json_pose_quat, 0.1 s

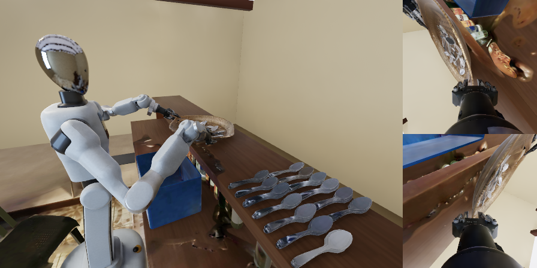R 677 -122 372, 74 49 -46, 5 64 77, 36. L 586 326 381, 84 -22 -50, -29 60 -75, 36. Camera 199 -989 811, 38 84 -38, 91 -41 0
{"right": {"position": [0.677, -0.122, 0.372], "rotation": [0.359, 0.194, 0.831, 0.378], "gripper": 0.036}, "left": {"position": [0.586, 0.326, 0.381], "rotation": [0.399, -0.331, 0.800, -0.302], "gripper": 0.036}}

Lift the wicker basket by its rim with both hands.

{"right": {"position": [0.683, -0.117, 0.367], "rotation": [0.357, 0.194, 0.832, 0.377], "gripper": 0.029}, "left": {"position": [0.593, 0.325, 0.377], "rotation": [0.400, -0.332, 0.799, -0.303], "gripper": 0.030}}
